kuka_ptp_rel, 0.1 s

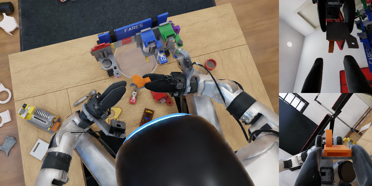R joints -23 -38 20 4 82 20 52, 250 -45 395, 39 91 17, 60 -10 -79, 38. L joints -40 54 -42 12 82 -19 59, 262 25 405, 24 -93 28, 58 -9 -81, 30. Camera 118 34 942, 21 -9 -97, -38 -92 0

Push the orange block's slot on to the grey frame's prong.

R: PTP_REL {A1 -0.02, A2 -0.03, A3 -0.03, A4 0.07, A5 0.05, A6 0.02, A7 -0.07}
R: GRIP(0.0)
L: PTP_REL {A1 -0.08, A2 -0.03, A3 -0.02, A4 0.11, A5 -0.01, A6 -0.05, A7 0.02}
L: GRIP(31.3)
